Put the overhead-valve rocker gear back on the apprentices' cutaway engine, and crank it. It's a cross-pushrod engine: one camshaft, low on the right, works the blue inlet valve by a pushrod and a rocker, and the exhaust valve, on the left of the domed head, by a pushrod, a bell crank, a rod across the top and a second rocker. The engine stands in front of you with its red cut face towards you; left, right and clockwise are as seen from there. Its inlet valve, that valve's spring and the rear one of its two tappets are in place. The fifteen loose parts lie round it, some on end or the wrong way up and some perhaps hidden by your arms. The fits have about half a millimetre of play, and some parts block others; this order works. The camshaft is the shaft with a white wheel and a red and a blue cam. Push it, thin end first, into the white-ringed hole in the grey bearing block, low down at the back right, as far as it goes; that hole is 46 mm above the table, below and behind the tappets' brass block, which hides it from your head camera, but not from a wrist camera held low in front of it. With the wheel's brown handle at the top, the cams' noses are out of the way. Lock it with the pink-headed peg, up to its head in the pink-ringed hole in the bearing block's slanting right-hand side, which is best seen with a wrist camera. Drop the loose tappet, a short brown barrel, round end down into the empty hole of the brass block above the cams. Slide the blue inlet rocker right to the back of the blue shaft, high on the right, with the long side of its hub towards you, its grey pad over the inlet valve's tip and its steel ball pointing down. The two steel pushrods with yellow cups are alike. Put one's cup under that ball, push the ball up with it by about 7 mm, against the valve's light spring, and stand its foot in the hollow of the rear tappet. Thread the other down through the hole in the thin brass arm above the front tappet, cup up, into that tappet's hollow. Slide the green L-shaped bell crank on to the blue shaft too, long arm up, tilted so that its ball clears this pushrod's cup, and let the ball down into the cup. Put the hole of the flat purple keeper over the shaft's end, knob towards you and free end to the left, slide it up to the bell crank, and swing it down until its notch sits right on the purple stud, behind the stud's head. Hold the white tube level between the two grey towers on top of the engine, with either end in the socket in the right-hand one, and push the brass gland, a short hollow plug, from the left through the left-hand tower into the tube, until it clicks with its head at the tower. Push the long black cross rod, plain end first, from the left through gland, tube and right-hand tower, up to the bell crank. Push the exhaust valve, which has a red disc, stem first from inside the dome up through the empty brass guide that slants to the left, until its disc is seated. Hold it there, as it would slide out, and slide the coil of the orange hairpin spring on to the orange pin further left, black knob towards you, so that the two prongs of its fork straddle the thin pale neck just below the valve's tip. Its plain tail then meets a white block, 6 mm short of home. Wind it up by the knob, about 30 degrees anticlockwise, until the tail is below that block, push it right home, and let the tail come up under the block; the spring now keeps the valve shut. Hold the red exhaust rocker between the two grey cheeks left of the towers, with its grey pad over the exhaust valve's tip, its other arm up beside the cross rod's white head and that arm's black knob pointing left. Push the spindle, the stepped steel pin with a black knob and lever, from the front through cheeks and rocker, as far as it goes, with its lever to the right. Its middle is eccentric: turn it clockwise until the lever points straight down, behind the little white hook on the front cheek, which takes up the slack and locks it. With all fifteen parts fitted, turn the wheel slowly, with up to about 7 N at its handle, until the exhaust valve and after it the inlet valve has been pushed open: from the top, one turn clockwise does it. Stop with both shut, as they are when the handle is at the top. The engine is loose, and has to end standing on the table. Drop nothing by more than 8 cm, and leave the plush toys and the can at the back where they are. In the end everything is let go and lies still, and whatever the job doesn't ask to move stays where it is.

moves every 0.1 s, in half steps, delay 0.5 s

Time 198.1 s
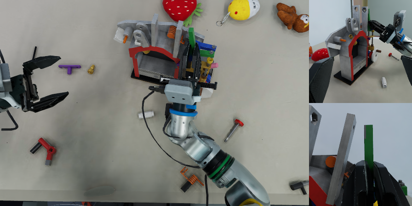C568 R520615332511451587593475474009e546639258 L454623317594488532532500405082e416627256

R510498498507500526491
R510498498507500528491
R512498495507500526491
R508498498505500518491
R506500498504500508491
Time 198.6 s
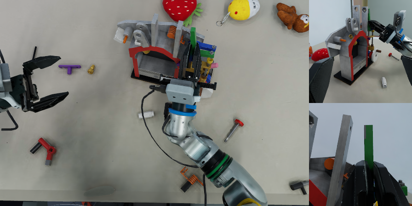C568 R521615332515451586595484474009e545640259 L454623317594488532532500405082e416627256

R504500498
hold
R502500500
R500500500
